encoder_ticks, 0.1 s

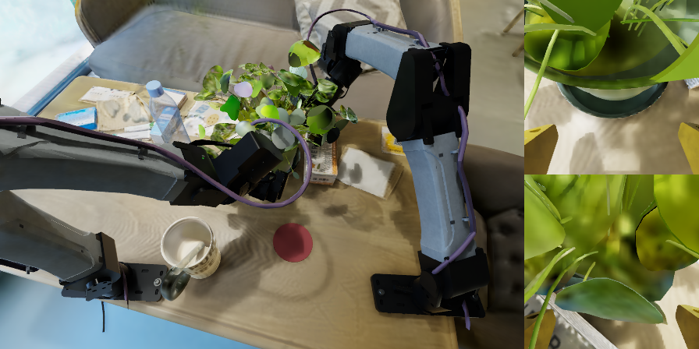R joints 18 144 128 -89 -43 -113, 381 -69 76, -39 59 -71, 82 57 3, 94. L joints -61 89 43 -8 -27 -31, 238 30 74, 66 -25 -71, -36 -93 -1, 93. Camera -81 2 555, 54 3 -84, 4 -100 -1
2254,3684,3505,1038,1558,759,94,1354,3056,2537,1960,1739,1697,93

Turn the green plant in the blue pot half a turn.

2256,3689,3507,1007,1542,756,94,1356,3060,2550,1966,1728,1702,94
